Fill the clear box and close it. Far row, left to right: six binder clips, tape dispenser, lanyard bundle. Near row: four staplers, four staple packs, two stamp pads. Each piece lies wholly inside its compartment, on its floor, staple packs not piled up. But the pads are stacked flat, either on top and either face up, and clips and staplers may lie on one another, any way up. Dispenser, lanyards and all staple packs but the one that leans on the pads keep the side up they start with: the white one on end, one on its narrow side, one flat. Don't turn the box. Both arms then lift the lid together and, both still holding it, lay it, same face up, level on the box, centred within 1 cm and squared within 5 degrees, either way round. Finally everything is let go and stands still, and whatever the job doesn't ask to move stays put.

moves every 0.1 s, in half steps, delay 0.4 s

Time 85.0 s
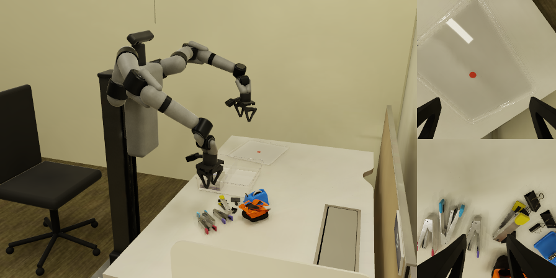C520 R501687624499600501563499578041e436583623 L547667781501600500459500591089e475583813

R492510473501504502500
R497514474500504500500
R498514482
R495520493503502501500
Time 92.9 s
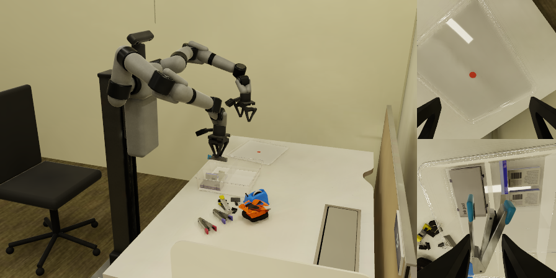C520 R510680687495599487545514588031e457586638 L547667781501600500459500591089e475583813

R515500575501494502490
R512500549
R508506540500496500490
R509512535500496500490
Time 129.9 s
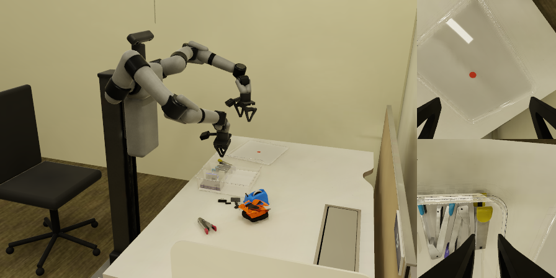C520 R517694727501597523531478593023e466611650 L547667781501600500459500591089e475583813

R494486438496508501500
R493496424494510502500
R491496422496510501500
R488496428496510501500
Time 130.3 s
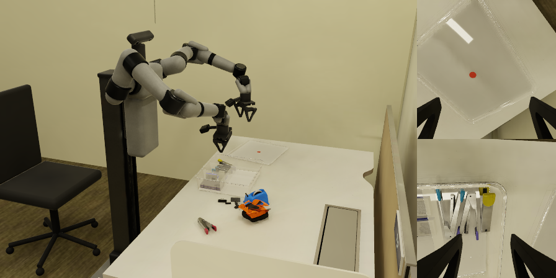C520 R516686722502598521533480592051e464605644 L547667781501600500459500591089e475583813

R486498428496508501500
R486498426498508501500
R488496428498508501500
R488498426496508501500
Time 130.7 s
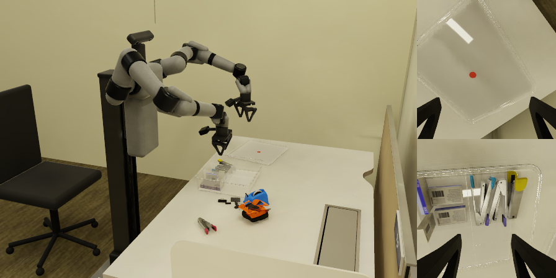C520 R515685707503599516540484590051e458601637 L547667781501600500459500591089e475583813

R486496428496508501500
R487496430498508501500
R486496428497508499500
R486498426496508500500
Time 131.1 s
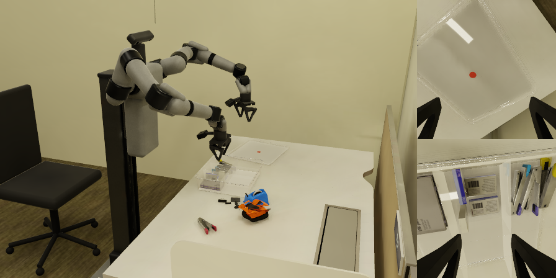C520 R513685694504599514544486589051e453597632 L547667781501600500459500591089e475583813

R486498428496508500500
R490496427496508500500
R491496422496508500500
R489498425496508500500
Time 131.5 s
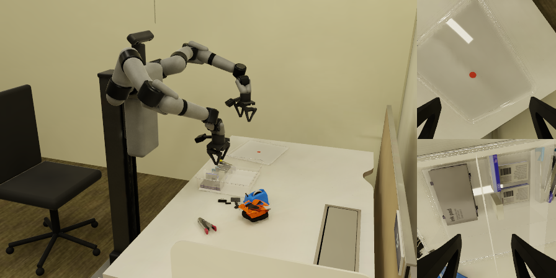C520 R511685680504599512549488586051e446593627 L547667781501600500459500591089e475583813

R490500421495508498500
R490498421496508500500
R488498421496508500500
R491496422495510498500
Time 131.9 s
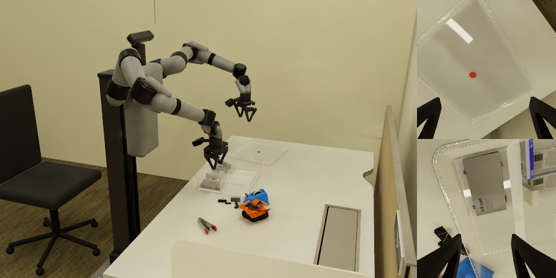C520 R508685665504600509554490584051e440589624 L547667781501600500459500591089e475583813

R491496422495510498500
R491496424496508500500
R491498422496508500500
R495494423497508497500
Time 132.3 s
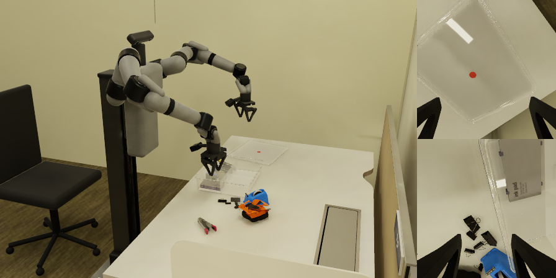C520 R505686651505600506558493581051e435587622 L547667781501600500459500591089e475583813

R493496424497508497500
R489498423495510498500
R488498426496510500500
R490496427497508499500
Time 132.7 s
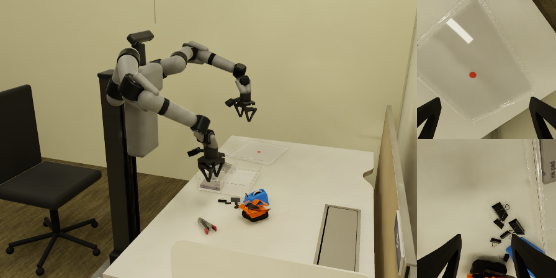C520 R503686638505600503562495579051e432586620 L547667781501600500459500591089e475583813

R491496424497508497500
R489498425495508498500
R488500426496508500500
R488498428497508499500
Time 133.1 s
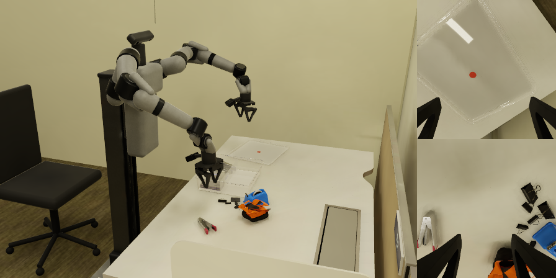C520 R501685622506600499566496575051e429585619 L547667781501600500459500591089e475583813

R490498427497508497500
R488502432497508497500
R489504436497508499500
R490514450497506499500
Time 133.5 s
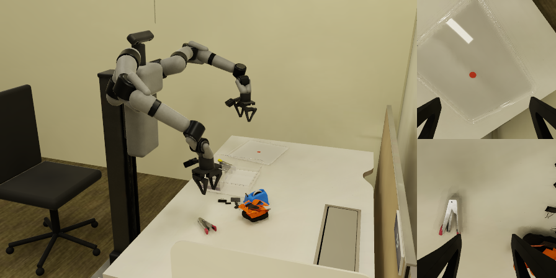C520 R499685609507600496570498572051e428585619 L547667781501600500459500591089e475583813

R494522460497506499500
R501518485
R508522497
R506522498499502498500
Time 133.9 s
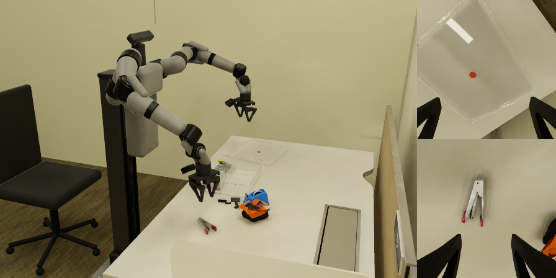C520 R497686595508599493574499568051e428587618 L547667781501600500459500591089e475583813

R503526497
R501522497
R504518499
R508512497
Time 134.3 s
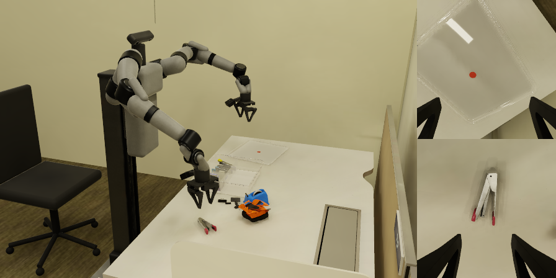C520 R496690591508599492575499566051e429590618 L547667781501600500459500591089e475583813

R508508499
R506508500
R506510500
R506510498
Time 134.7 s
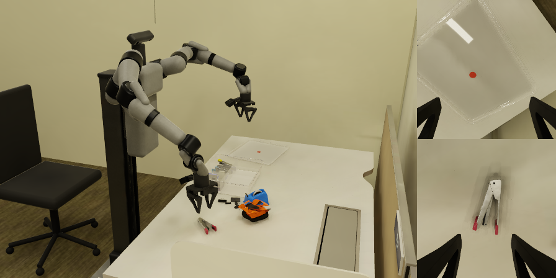C520 R495694591507599492575500566051e430593618 L547667781501600500459500591089e475583813

R506506498
R506502498
R508498497
R508498497
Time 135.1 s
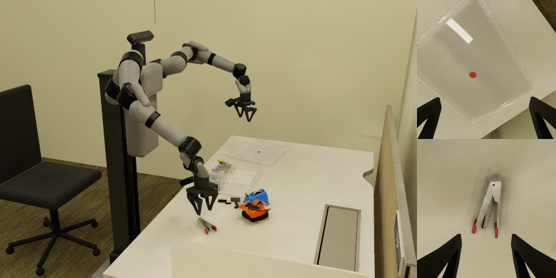C520 R495697591507599492575500566051e431594618 L547667781501600500459500591089e475583813

R508498499
R506498500
R504498499
hold
hold
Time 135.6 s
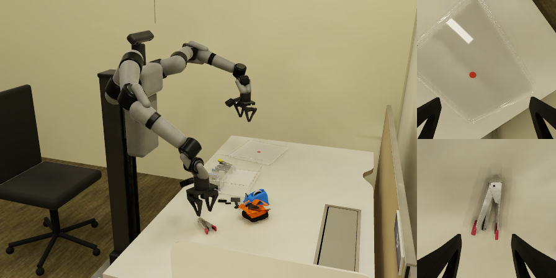C520 R495697591507599492575500566051e431594618 L547667781501600500459500591089e475583813

hold
hold
R500514500
R500528500
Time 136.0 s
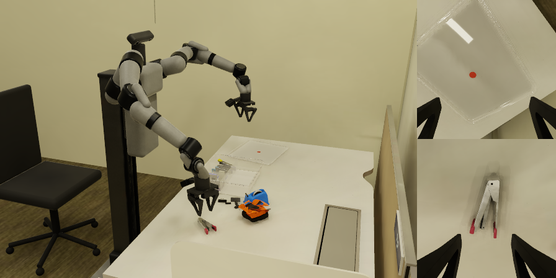C520 R496697591508599492575499566051e431595619 L547667781501600500459500591089e475583813

R499542503
R500546506
R500540506
R500534506
R501526504
R501518502
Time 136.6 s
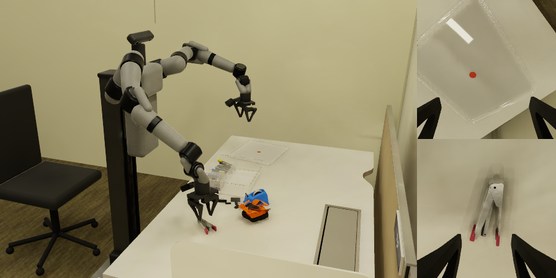C520 R496702590508599491576500565051e433598619 L547667781501600500459500591089e475583813

R501512504
R501508502
R501504502500502500470
R501502502500502500470
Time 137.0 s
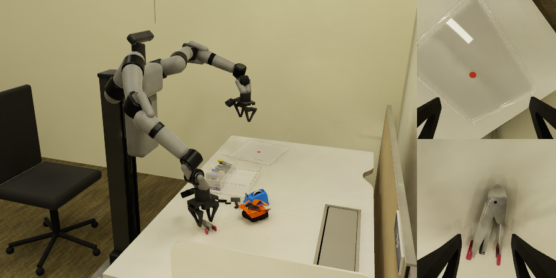C520 R496708590508599492576499566051e435602620 L547667781501600500459500591089e475583813

R500500500500500500482
R499500503500500500490
R499500503500500500490
R498500501500500500490
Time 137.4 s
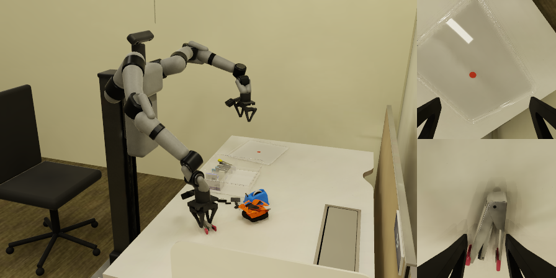C520 R496710590508599491576499565031e435603620 L547667781501600500459500591089e475583813

R501490502
R501480502
R500460500
R498446494
R497430492
R496422495
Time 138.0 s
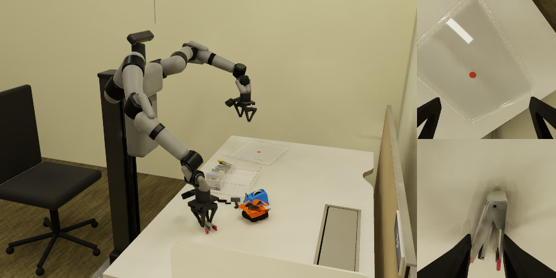C520 R497709591509599492576499565031e435603620 L547667781501600500459500591089e475583813

R496426495
R497434492
R495464498
R494486500
